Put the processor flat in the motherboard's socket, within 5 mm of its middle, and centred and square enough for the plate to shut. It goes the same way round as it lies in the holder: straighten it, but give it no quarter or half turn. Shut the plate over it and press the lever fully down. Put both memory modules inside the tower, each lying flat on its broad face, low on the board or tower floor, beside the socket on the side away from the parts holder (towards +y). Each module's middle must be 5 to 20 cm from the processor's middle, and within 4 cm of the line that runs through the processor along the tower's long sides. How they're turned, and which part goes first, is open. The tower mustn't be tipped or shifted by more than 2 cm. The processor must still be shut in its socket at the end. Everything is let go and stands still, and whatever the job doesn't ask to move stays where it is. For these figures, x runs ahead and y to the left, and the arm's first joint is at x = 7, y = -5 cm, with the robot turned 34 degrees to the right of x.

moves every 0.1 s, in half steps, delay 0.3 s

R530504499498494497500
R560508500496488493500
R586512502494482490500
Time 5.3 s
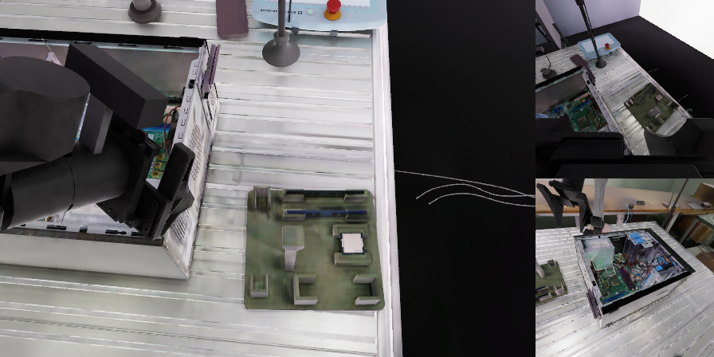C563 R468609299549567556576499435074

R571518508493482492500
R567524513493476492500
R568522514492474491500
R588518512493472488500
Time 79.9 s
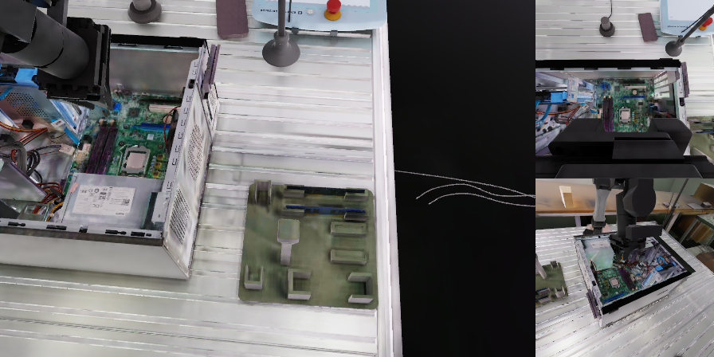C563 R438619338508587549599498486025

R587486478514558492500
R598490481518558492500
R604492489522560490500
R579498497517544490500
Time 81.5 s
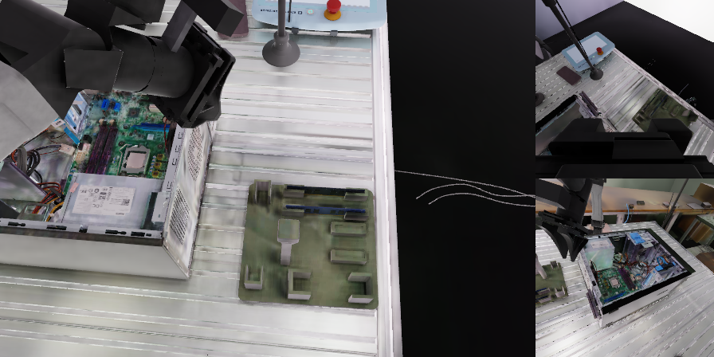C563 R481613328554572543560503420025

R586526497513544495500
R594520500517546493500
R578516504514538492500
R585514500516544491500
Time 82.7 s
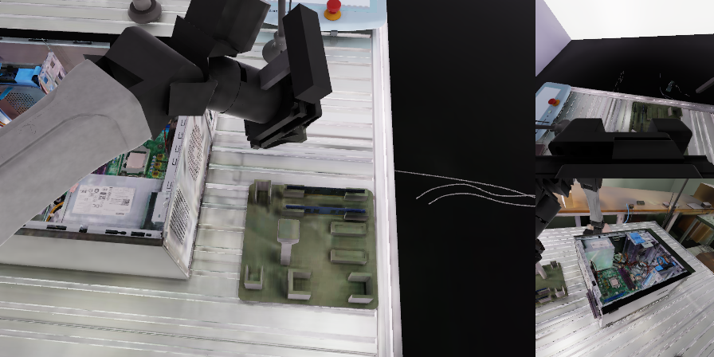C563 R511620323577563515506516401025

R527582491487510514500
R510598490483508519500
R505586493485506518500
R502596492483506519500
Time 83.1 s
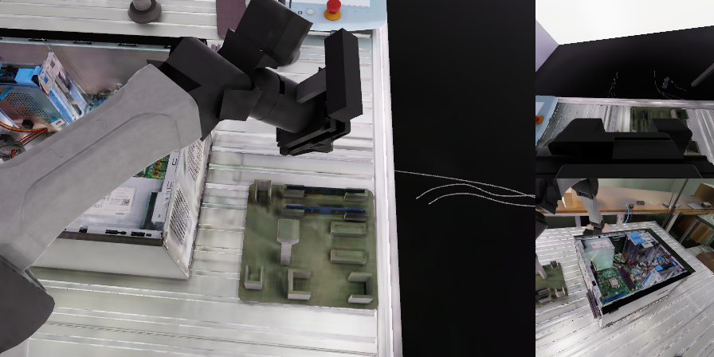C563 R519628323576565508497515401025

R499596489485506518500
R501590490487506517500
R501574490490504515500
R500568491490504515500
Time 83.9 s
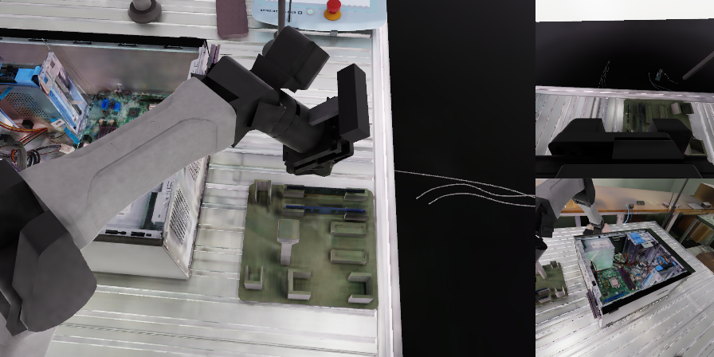C563 R520645323569573500496505400025

R499560494493504511500
R499558494493504511500
R499556494493504511500
R499550494494504510500
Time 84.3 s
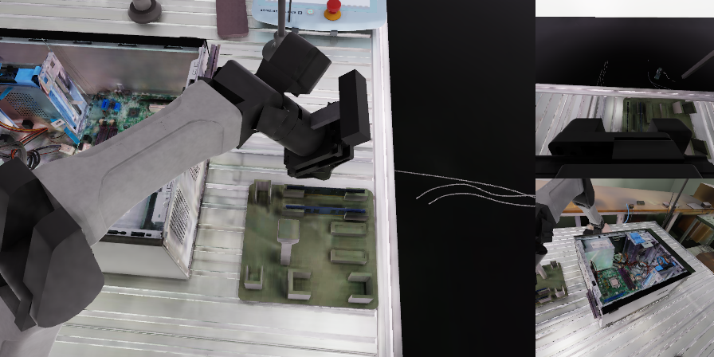C563 R520648323567574499496502400025

R498544492494504510500
R498540492496504509500
R498538492495504507500
R499538494495504507500
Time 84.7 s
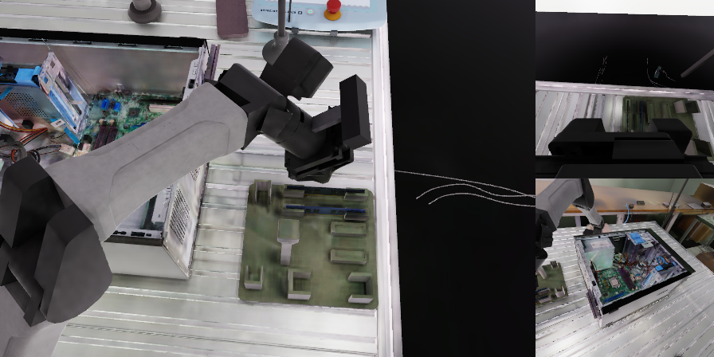C563 R520650323566575498496501400025

R499538494495504507500
R498534492497504506500
R496524493496504505500
R497508495
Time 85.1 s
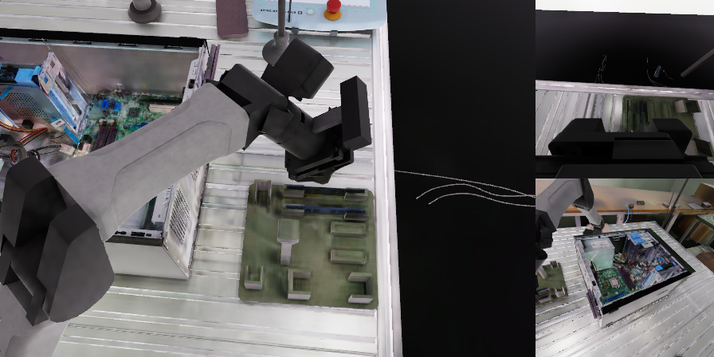C563 R520652323565576498496501400025

R499504498
hold
hold
hold
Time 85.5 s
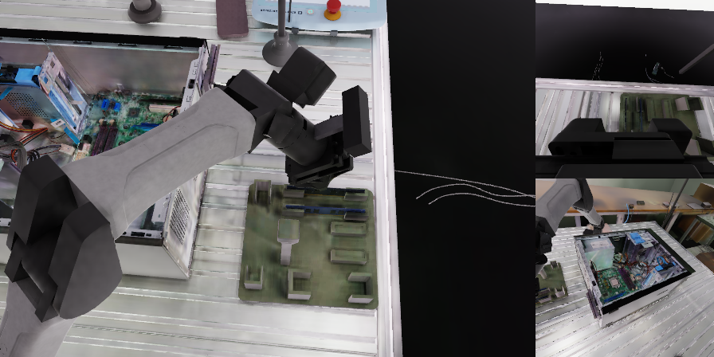C563 R519655322563577495494499400025

R501496502
R501496502
R503496501
R501496502
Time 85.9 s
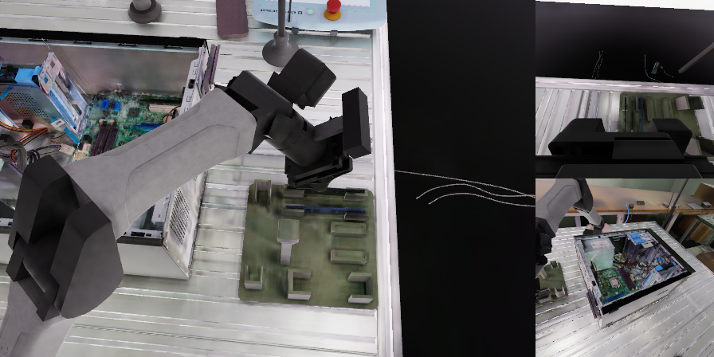C563 R519655322563577495494499400025

R501496502
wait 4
R500510500
R503518501499502503500
R503526498
R502524499
R501524497
R501522497
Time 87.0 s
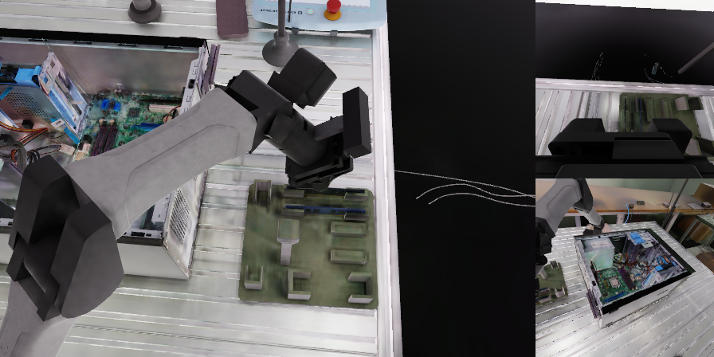C563 R520657322563578494493498400025

R501522497
R501528497
R501534497
R502534499
R504528500
R505522502
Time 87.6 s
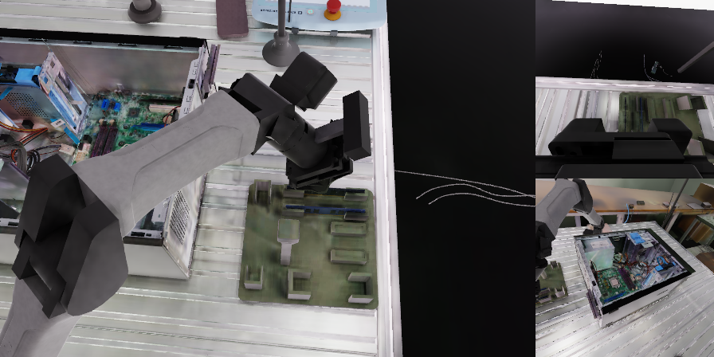C563 R519658322562578494493497400025

R505518502
R504518500
R504518500
R503516501
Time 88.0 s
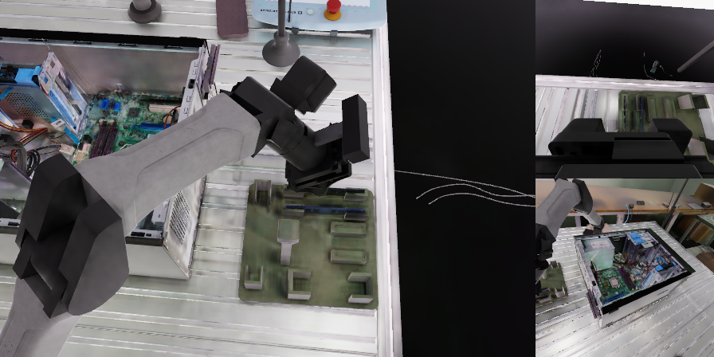C563 R519659321562578493493497400025

R504508500
R505502502
hold
hold
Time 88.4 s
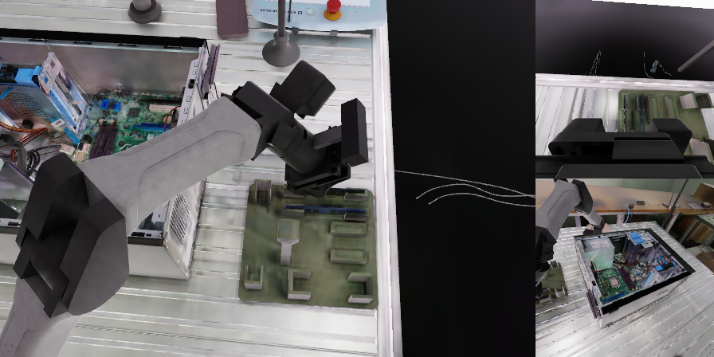C563 R519662322562578494493497400025

hold
hold
hold
R498500501501500502495
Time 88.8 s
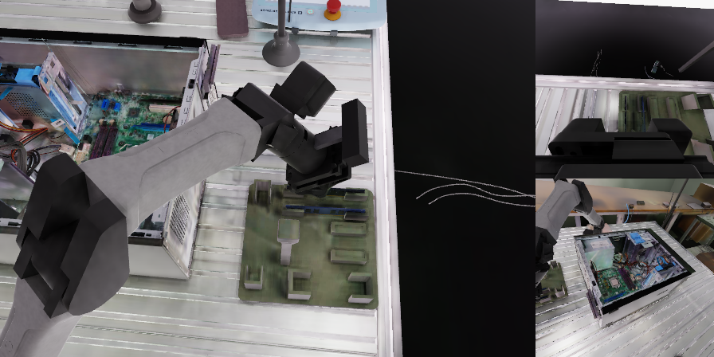C563 R520662321563578494492498400025

R498500501500500500495
R498500501500500500493
R498500501500500500493
R498500501500500500493
R498500501500500500495
R498500501500500500495
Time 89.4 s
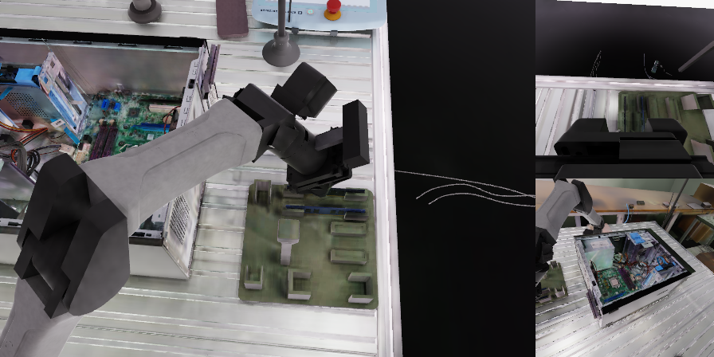C563 R520662321563578494492498400009

R498500501498500501495
hold
hold
hold
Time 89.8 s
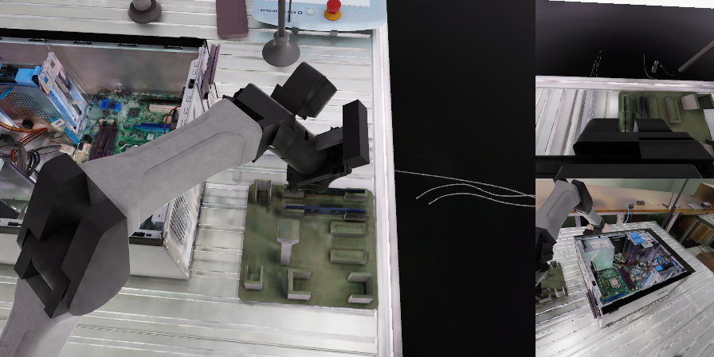C563 R520662322563578494492498400001

R497498499500500500507
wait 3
R497486499
R497472499
R497446499502500496500
R500422500507500492500
R500384500513498483500
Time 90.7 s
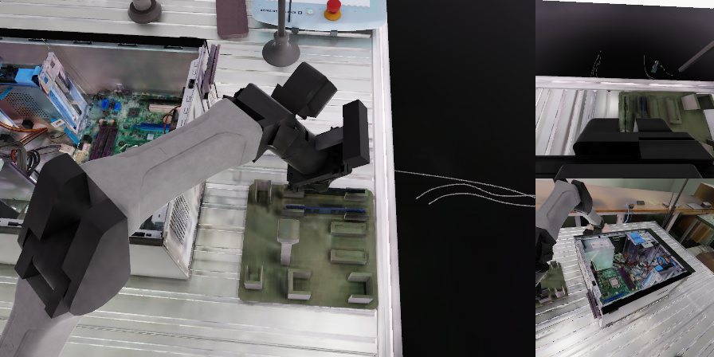C563 R520662321562578493492498400001

R501342502522498474500
R501346502520498475500
R502326503526500469500
R502326503527500466500
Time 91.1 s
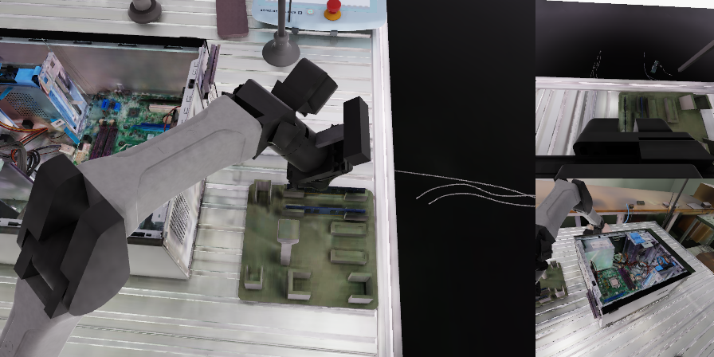C563 R520657321564577495492500400001

R487326505530500460500
R474318508534500455500
R478352510528500461500
R461366524523488471500
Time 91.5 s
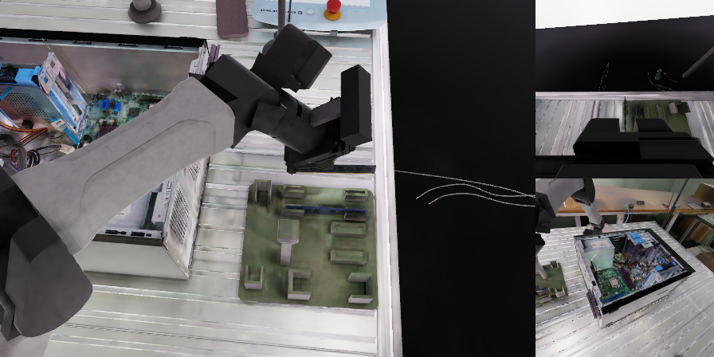C563 R519635320573568502492512401001

R443386530516476479500
R420414525506468490500
R405426524500460496500
R405434524498460497500
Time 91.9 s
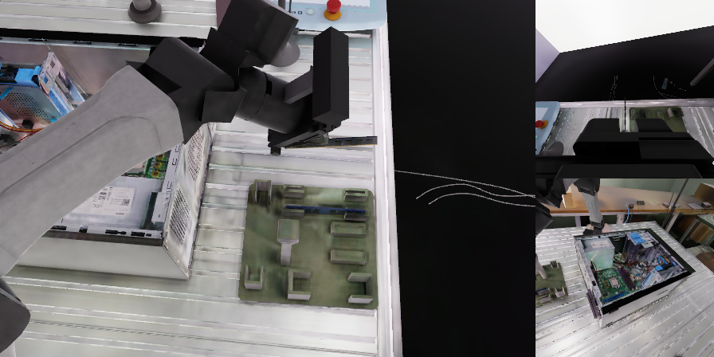C563 R515621322580560509496520402001

R400450518496460500500
R394466512492462502500
R388476509490462506500
R413478501491470505500
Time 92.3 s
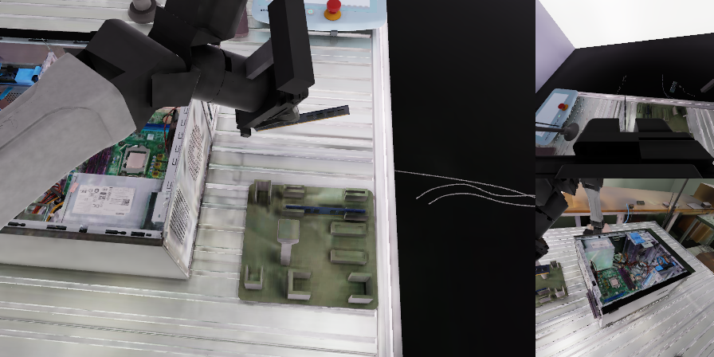C563 R502614328577559523514520403001

R413476501493470504500
R409476498493468504500
R394476500491464505500
R410472500495470503500
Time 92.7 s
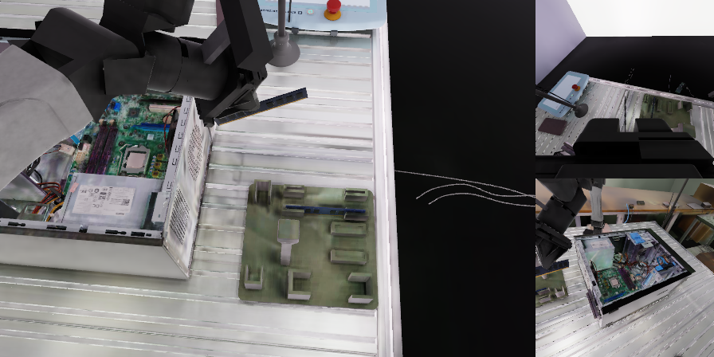C563 R490614331572563530526516405001

R409472501495470503500
R408476497493470504500
R397480496490466503500
R414480494493470504500
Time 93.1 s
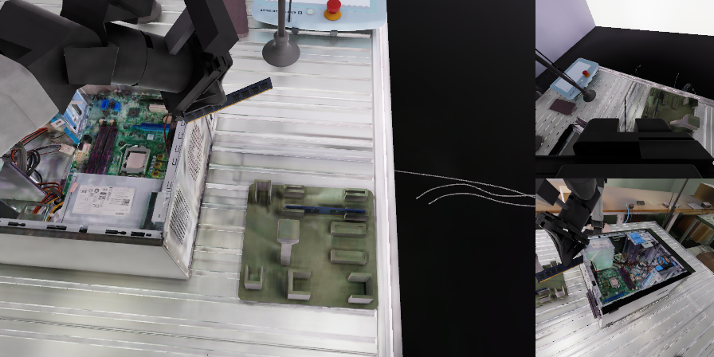C563 R479613334566566537538514408001

R412478495493470504500
R411478493493470504500
R400476494491466505500
R416472495495470503500
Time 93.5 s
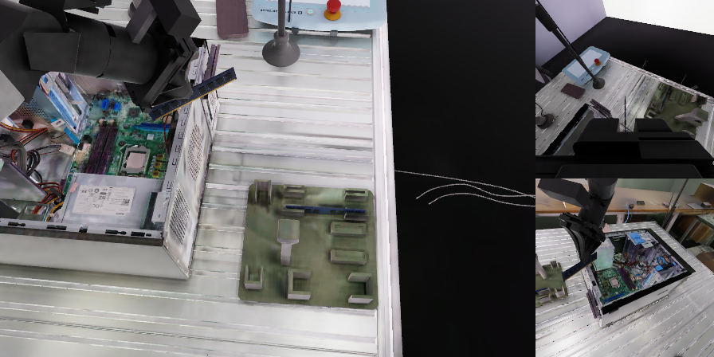C563 R467614336559569542549511413001

R415468496498468504500
R415464496499468503500
R408462499499466503500
R396466504498458504500
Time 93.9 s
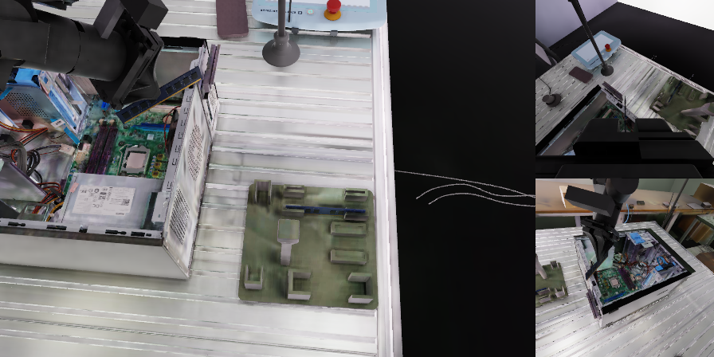C563 R455616338551574544559507419001

R395470505497454506500
R419472500498462505500
R430494498505472509500
R434516501510482510500
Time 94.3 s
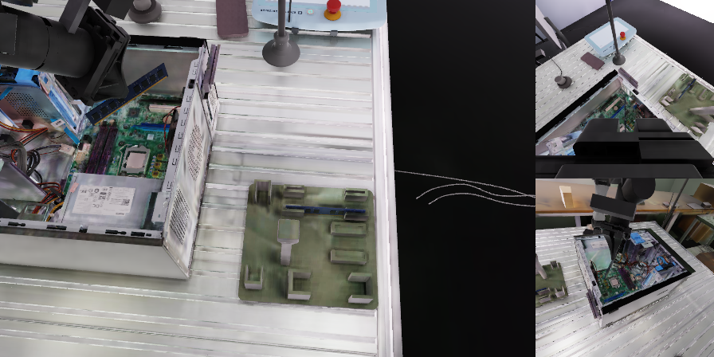C563 R441617340540578549572506430001

R429536501514486513500
R439544509521490516500
R454538519530494517500
R467534528538498518500
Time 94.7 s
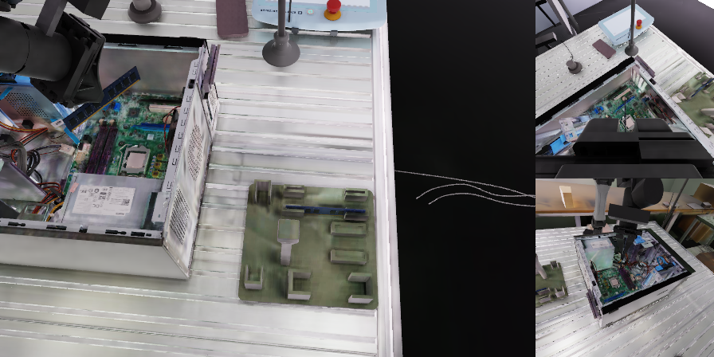C563 R433624339534581547576506435001

R477502532537498513500
R477502536539498512500
R474500540541498511500
R475512533537498513500
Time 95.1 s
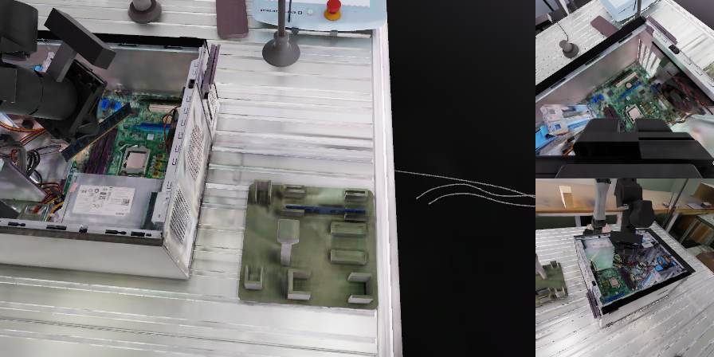C563 R428639336527584548576513436001

R479500528532496512500
R479490532533496509500
R480484534532496507500
R482486529529496507500
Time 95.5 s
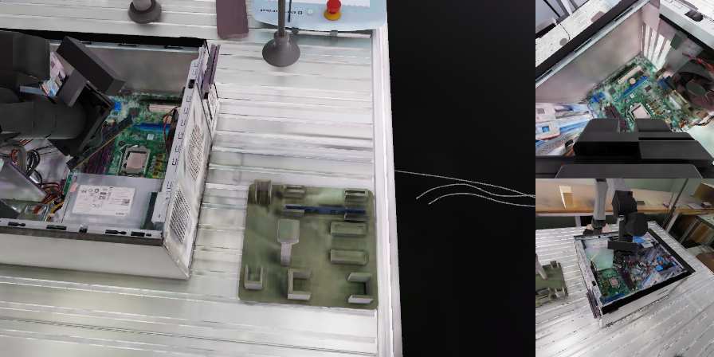C563 R425648337522581554574522436001

R483486523525496507500
R482484522525496507500
R484482521522496506500
R485484518521496504500
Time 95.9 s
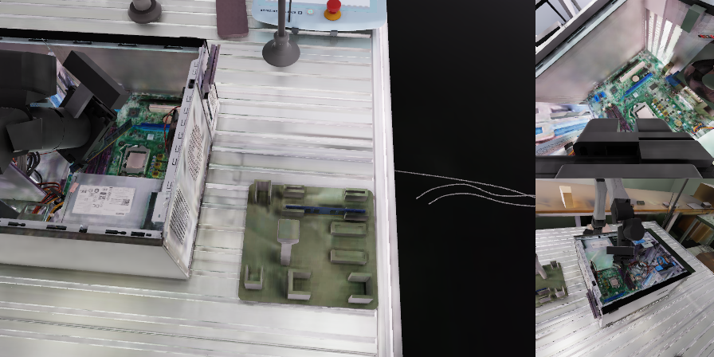C563 R424652339521579558573527437001

R485484518519496505500
R484488516519496505500
R486486515516496505500
R487482514515496503500
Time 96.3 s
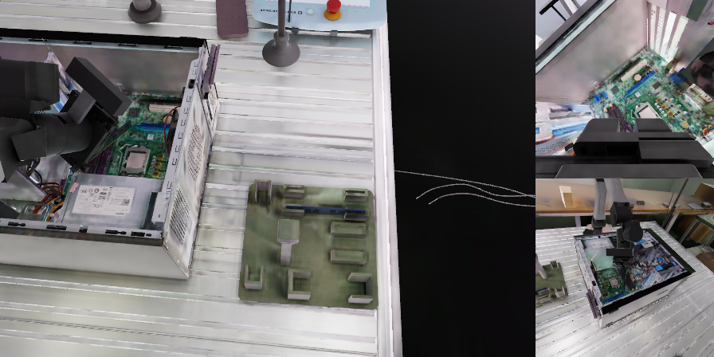C563 R423653340520577560572530438001

R489480513515496503500
R488480511514496501500
R489482509513496502500
R489480509513496502500
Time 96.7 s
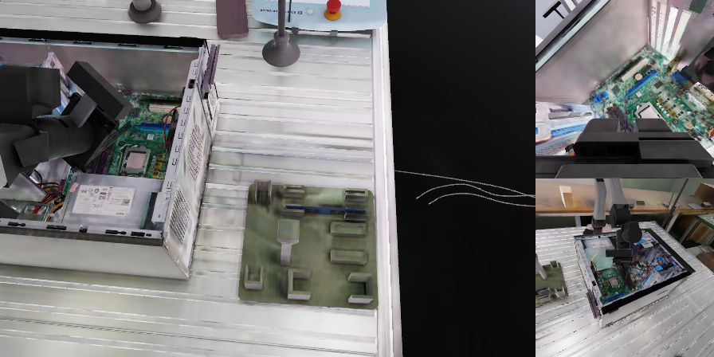C563 R423654340519576562572532438001

R489478509510496501500
R491476508510496501500
R494478506509498500500
R498484504
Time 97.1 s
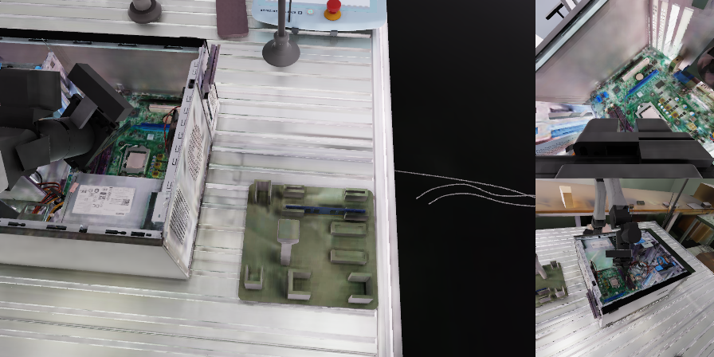C563 R422654341518575564572534440001

R500496500
R501504497
R501506497
R500508496
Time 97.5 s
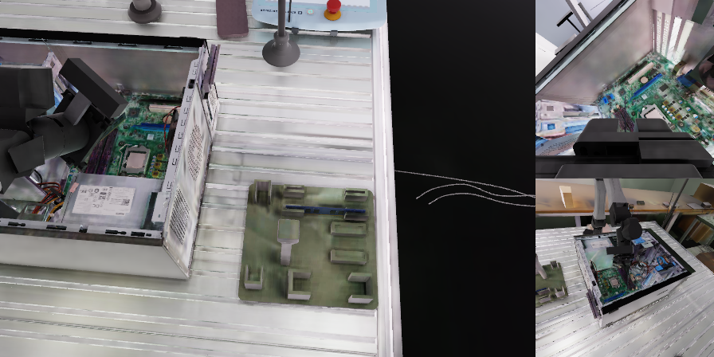C563 R422651342517572567573537442001

R500506496
R501506497
R501506497
R502506496
R501506497
R502506496
R501514497
R499522498
R498528497
R498532501
R499532507
R500532512
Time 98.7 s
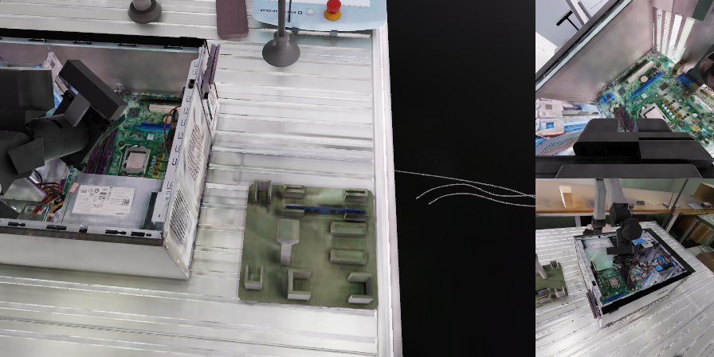C563 R421653341517573566573536442001

R500524512
R500516512
R500512509500498500514
R499512507500498500513
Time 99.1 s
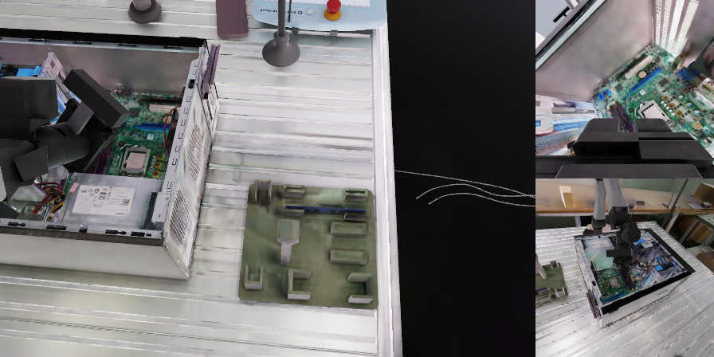C563 R421656340517573566573536442001

R501512506500500500509
R501510506
R502504503
hold
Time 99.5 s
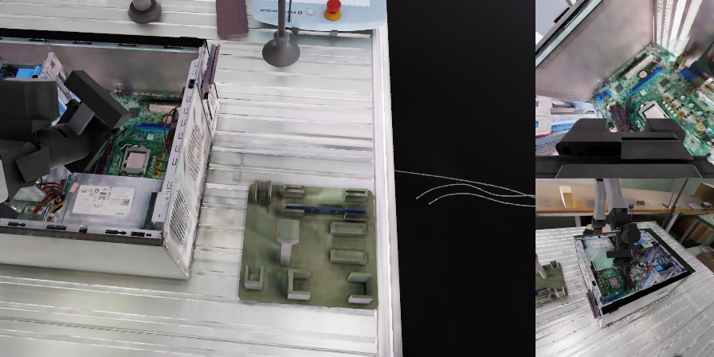C563 R421657341517573566573536442014

hold
R505500497498500497505
R509500492493500492505
R513498490490500487506
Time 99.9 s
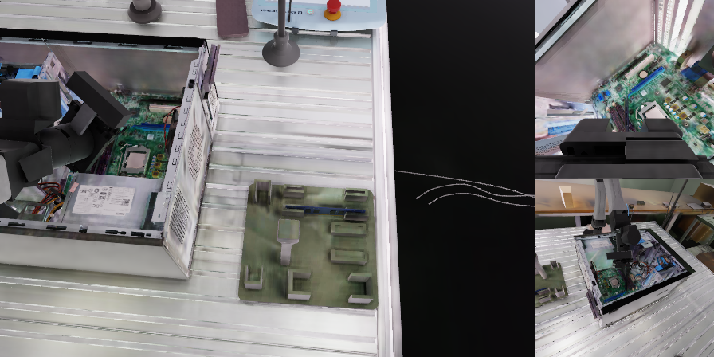C563 R421657341517573567573536442015

R517498486486500483500
R520496482482498480507
R523492480481498479505
R522486483481500479506
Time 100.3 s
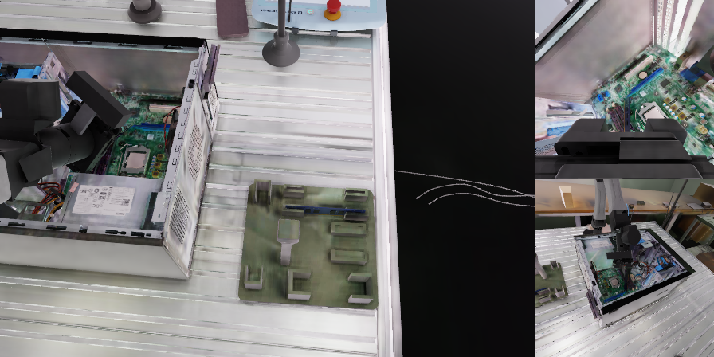C563 R422658341519573565574533441022

R521484481482500480500
R516470484481500483500
R514456485480498486500
R506428490473498490500
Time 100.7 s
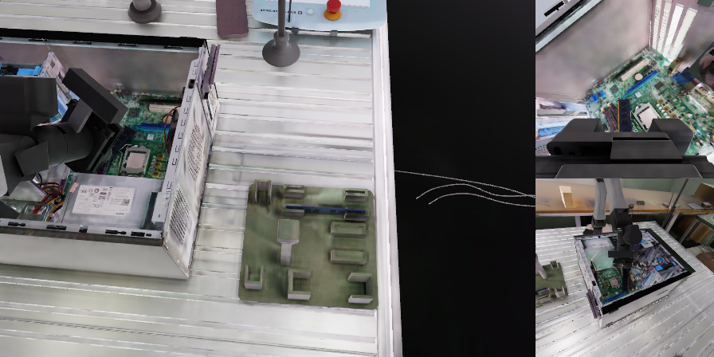C563 R424656340525575561576524440028

R500406491467496494500
R497432483469496494500
R499472466472496495500
R502514446470498496500
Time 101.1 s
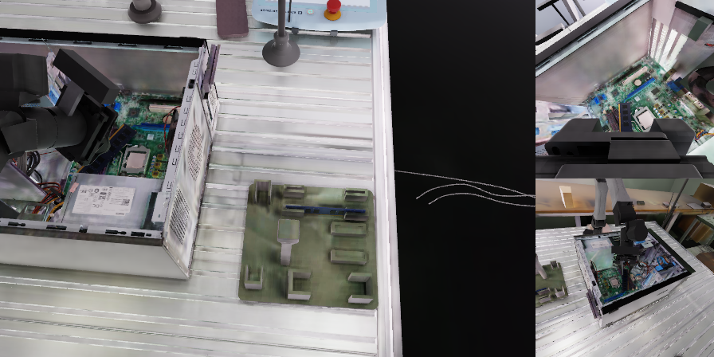C563 R424644344527576559577519440028

R504522450473498497500
R505512465480500497500
R506506474486500496500
R505502481489500497500
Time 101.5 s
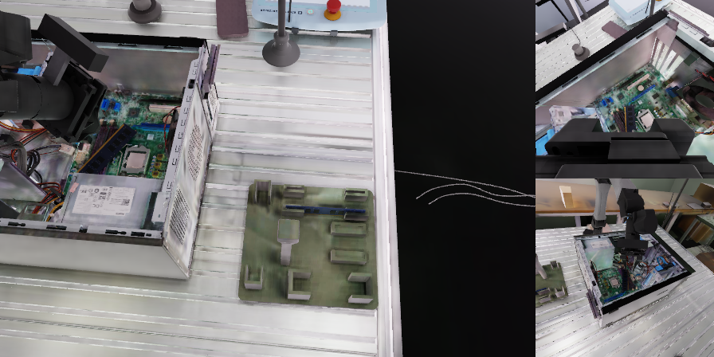C563 R424642342526580554578516439028

R505498488494500497500
R503494498
R502492503
R501492506
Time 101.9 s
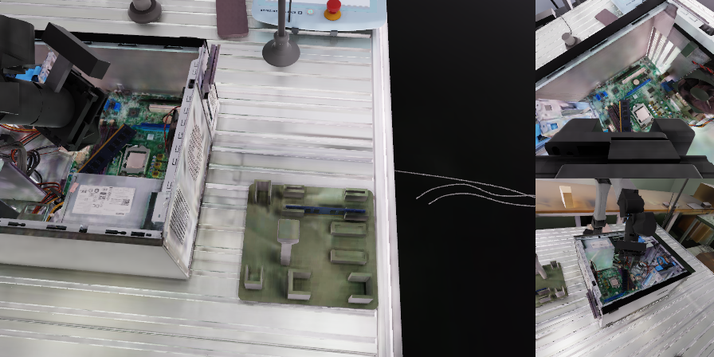C563 R424644338527583549578511438028

R500496504
hold
hold
hold
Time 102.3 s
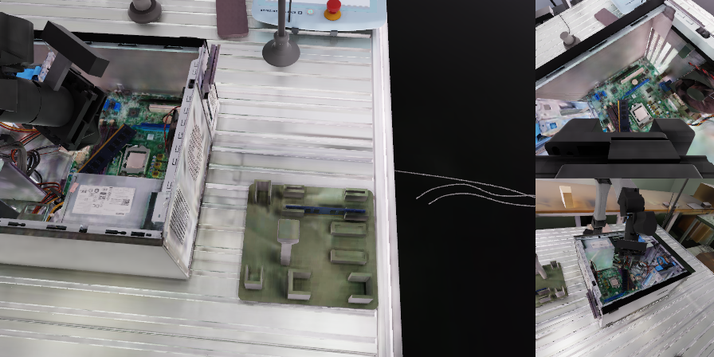C563 R424643339528583548578510438028

R503452501
R504404500
R525370495
R546364483
R565412461496512500500
R580456446491524500500
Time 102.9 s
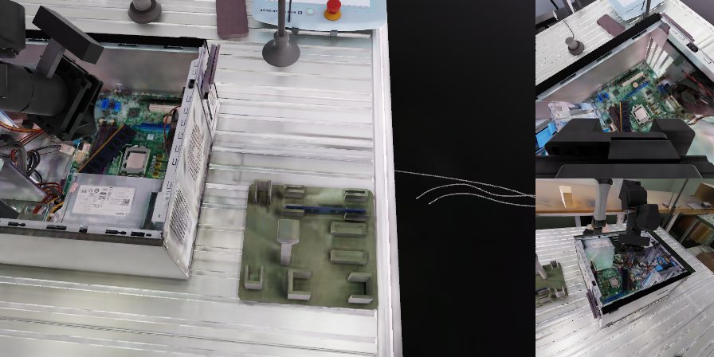C563 R425626342528580553579512440028

R574488444489530501500
R576492448494530501500
R583484460503532501500
R593482466508534498500
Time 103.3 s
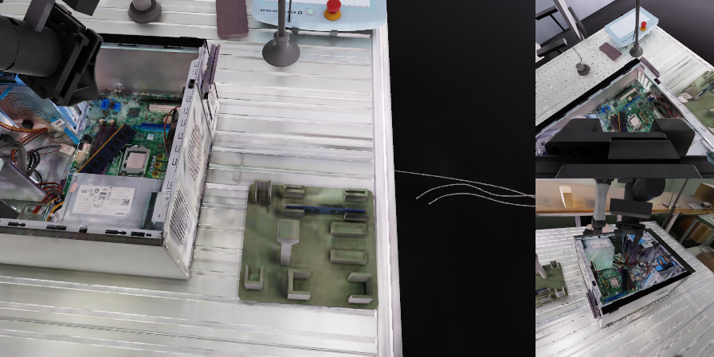C563 R436618338534580550574511433028

R574482472508528498500
R570482474510526497500
R573482475512526498500
R588482473514530497500
